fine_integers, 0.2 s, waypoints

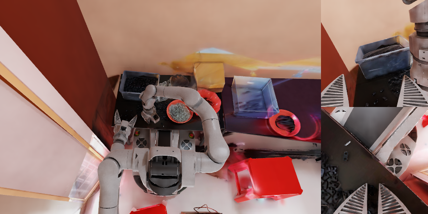R 399 111 15, 0 0 -100, -66 75 0, 20. L 362 256 202, 93 0 -38, -11 -95 -28, 119. Camera -185 7 1383, 46 2 -89, 5 -100 0
39912,11075,1496,11116,-29355,-1,1991,36178,25630,20204,-24416,3812,-16461,11889

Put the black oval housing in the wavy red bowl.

39936,11080,1472,11104,-29368,1,1913,36178,25630,20204,-24416,3812,-16461,11866
